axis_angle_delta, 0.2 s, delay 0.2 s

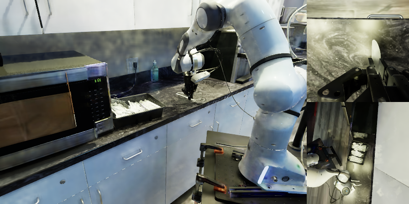R 314 -547 30, -9 -9 -99, 58 80 -13, 15. Camera 231 620 502, 26 -88 -40, -96 -28 -1

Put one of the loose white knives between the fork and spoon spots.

position: 0.8 -0.6 -0.8; rotation: 0.13 -0.90 0.41 2.2; gripper: 0.0
